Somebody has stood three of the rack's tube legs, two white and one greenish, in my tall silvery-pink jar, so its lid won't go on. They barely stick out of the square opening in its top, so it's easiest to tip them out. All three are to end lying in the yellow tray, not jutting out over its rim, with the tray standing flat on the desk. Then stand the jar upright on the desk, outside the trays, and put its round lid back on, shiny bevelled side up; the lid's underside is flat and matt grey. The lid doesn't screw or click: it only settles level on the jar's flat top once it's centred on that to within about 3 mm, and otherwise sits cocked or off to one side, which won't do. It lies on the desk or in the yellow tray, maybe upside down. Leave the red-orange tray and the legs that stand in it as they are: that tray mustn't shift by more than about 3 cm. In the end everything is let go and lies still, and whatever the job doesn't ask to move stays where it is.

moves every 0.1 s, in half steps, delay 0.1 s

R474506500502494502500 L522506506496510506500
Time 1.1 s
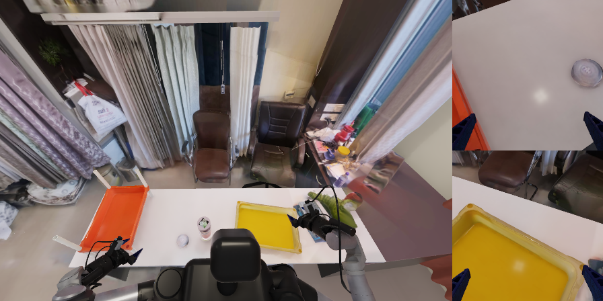C546 R604740359465557575590499543104e624711244 L377774322538558572589500454104e386681248

R448512500506488506500 L545510510491520509500
R408522497509478511500 L583514521485532515500
R382528497511472513500 L604522524480542521500
R366530495511470515500 L618530535480546519500
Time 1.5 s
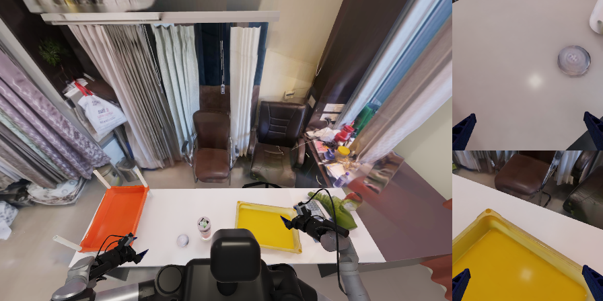C546 R590743359454551573585501553104e623715245 L388778324543569559579503439104e386678251

R364530495513468515500 L615542537481542517500
R364532493513468515500 L611554541485536513500
R364534491511470515500 L605564542489530511500
R367536487511472513500 L591568537491524509500
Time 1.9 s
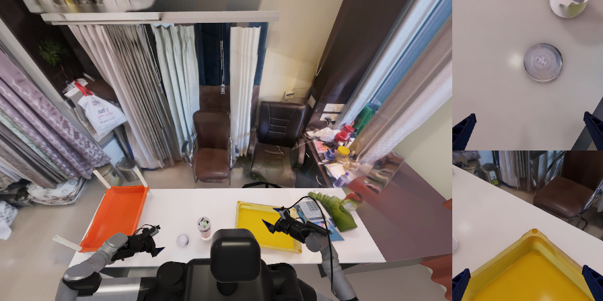C546 R562750358434539564571503571104e622724249 L410788332547581536559502419104e384680265

R367538485509474513500 L583564537493520508500
R367542481509476513500 L558548527496514506500
R369544480509478511500 L538530521498510504500
R372548474507480511500 L513516509
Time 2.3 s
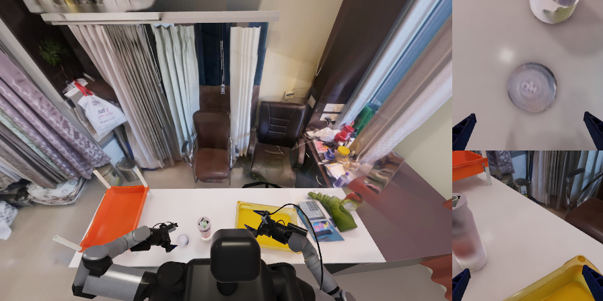C546 R535758355421529554557502582104e618736257 L425800339546585526548501412104e384687279

R374550472505482508500 L506502504
R376554468503484508500
R378552466503486508500
R386554469504488506500
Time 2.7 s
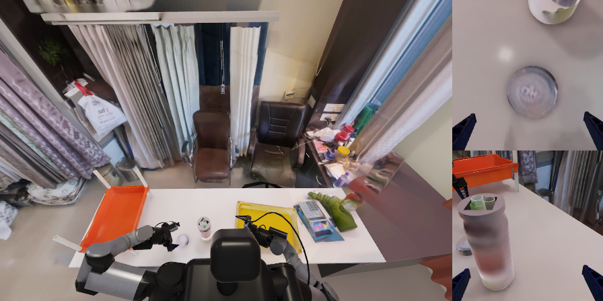C546 R509769350413522545546501589104e608749263 L426801339546585525547500412104e384689281

R392550469504488506500
R422538478502490504500
R447526486502494502500e486510527
R476512496e502498522
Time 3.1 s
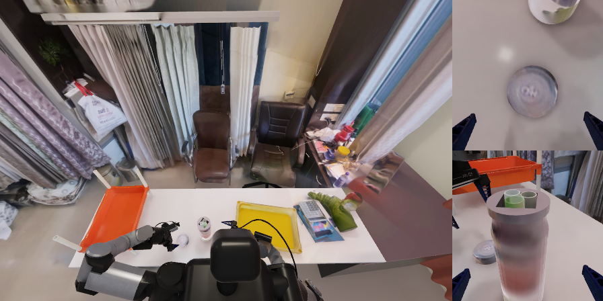C546 R490778344410517539540500592104e597758265 L426801339546585525547500412104e384689281

R492506495
hold
hold
R481516507 L508522503
R465530515 L516544505
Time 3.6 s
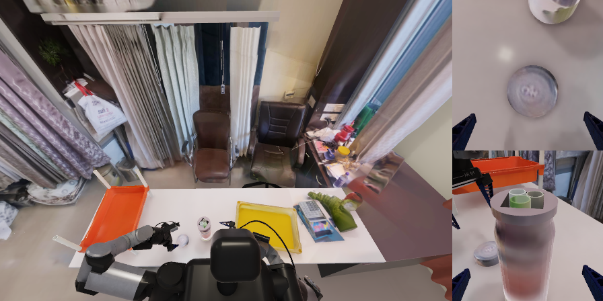C546 R488780344409517539539500592104e596759268 L426802340546585525547501412104e384690283

R440550523 L530576504
R425564530e453518566 L535596509
R430556527e464508571 L530586504
R442542522 L518566503
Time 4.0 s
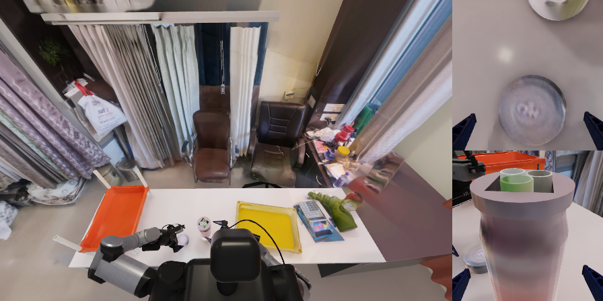C546 R477788349410517539540500592104e589763275 L431815342546585525547501412104e386698291

R455526516 L510544505
R465518513 L506530500
R481508509e497494534 L500514502
R494502502e508490527 L502504502
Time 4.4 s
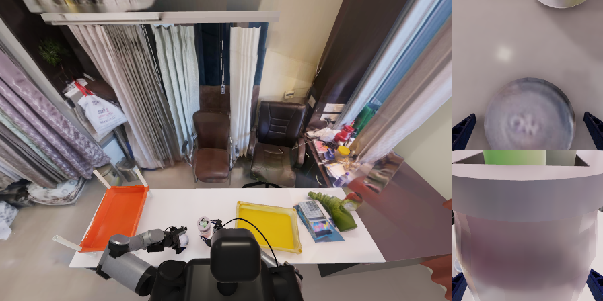C546 R467795353409517539539500592104e581764283 L433825342546585525547501412104e388707294

L504500502
L504500500
L504500500
L504500500
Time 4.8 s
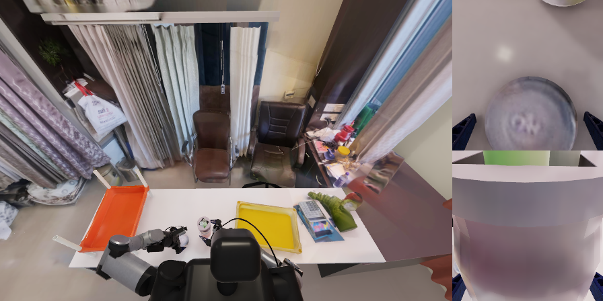C546 R467795353409517539539500592104e582763286 L433825342546585525547501412104e388707294

L504502498
hold
hold
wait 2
R500500500500500500460 L502500500500500498460
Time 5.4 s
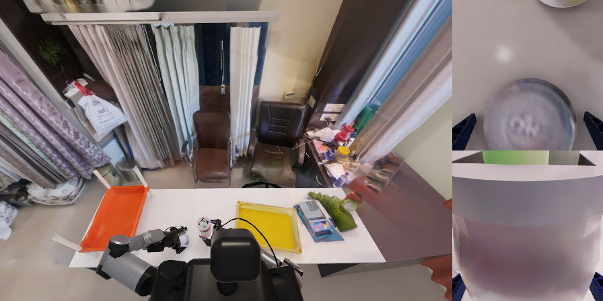C546 R467795353409517539539500592104e583763286 L433826342546585525547501412104e388707294

R500500500500500500460 L502500500500500498460
R500500500500500500460 L498500500500500500460
R500500500500500500460 L498500500500500500460
R500500500500500500460 L498500500500500500460
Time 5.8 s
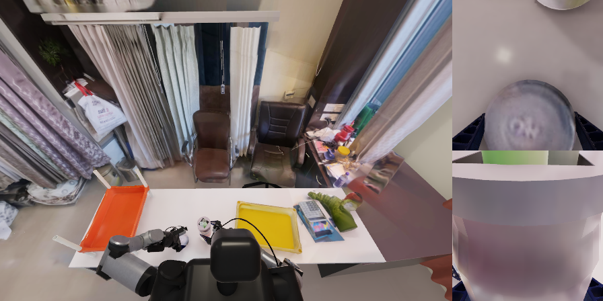C546 R467795353409517539539500592085e583763286 L434826342546585525547500412082e388707294

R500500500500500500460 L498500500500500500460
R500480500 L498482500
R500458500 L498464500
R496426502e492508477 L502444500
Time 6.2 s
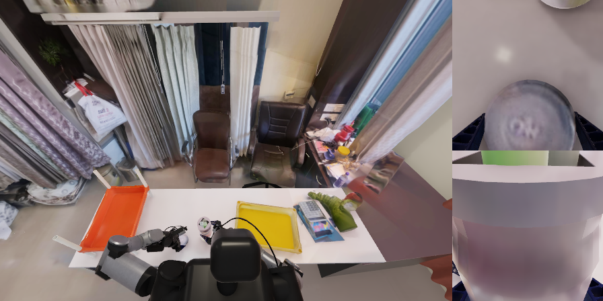C546 R467794352409519538539500592085e582764285 L433823342546585525548500412082e387705294

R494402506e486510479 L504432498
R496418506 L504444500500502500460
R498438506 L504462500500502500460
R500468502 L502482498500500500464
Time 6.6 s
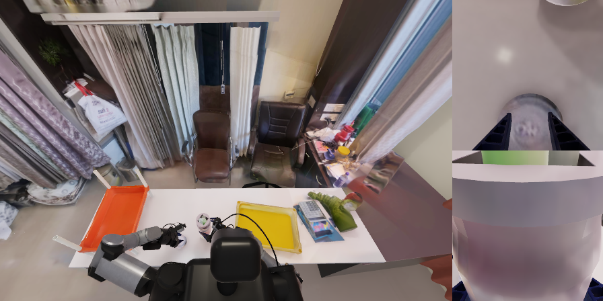C546 R467781353409519538539500592085e581765281 L433812342546585525547500412028e387696292

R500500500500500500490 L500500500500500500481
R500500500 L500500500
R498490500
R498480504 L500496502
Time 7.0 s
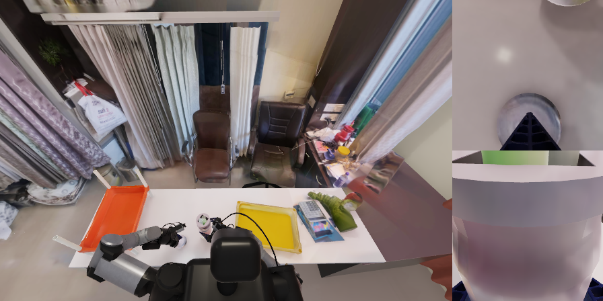C546 R467781352410521537538500592085e580765281 L433811342546585525547500412000e387695292

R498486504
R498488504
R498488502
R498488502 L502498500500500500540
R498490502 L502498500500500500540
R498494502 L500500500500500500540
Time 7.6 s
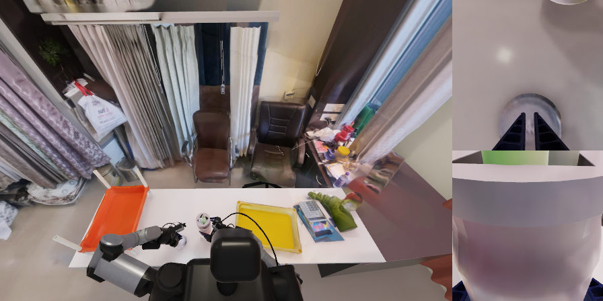C546 R467780352410520538539500592085e580765281 L433811342546585525547500412020e387695291

R500496502 L500500500500500500540
L500500500500500500540
L500500500500500500540
L500500500500500500530
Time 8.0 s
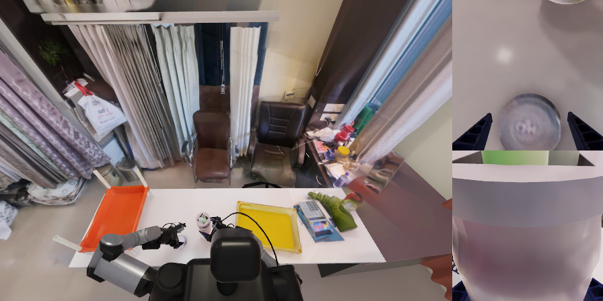C546 R467779353410519538539500592085e580765281 L433811342546585525547500412080e387695291

L500500500500500500516
L500500500500500500505
hold
hold
